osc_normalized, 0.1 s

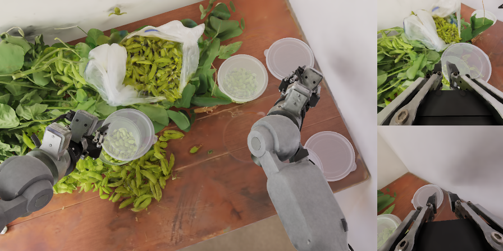R 604 -290 72, 72 -41 -56, -50 -86 -1, 30. L 467 184 121, 60 -36 -72, -50 -86 1, 13. Camera 103 6 1284, 29 -1 -96, -2 -100 0

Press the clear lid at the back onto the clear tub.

[0.011, 0.000, -0.022, 0.000, 0.000, 0.000, 0.32, -0.002, 0.024, -0.003, 0.000, 0.000, 0.000, 0.90]
